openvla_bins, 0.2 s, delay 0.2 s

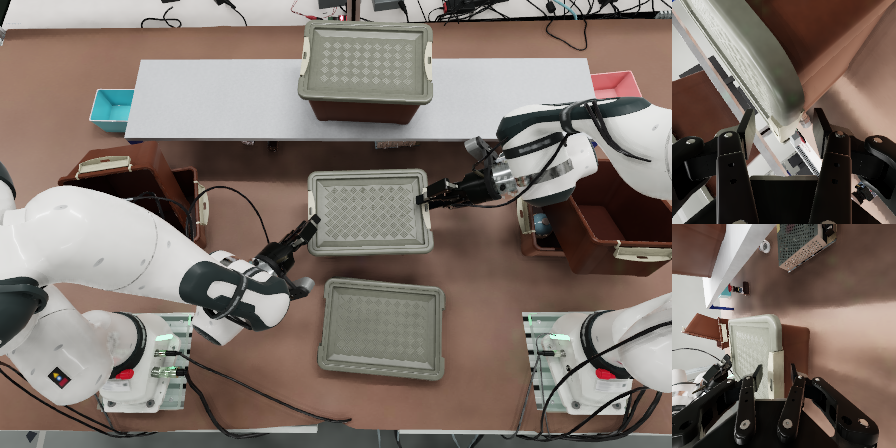R 217 -52 975, -75 23 62, 66 23 71, 49. L -62 -4 964, 51 -61 60, -57 28 77, 50. Camera 1036, -3 -32 -95

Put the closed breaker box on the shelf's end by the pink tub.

128 128 128 128 128 128 143 128 128 128 128 128 128 144
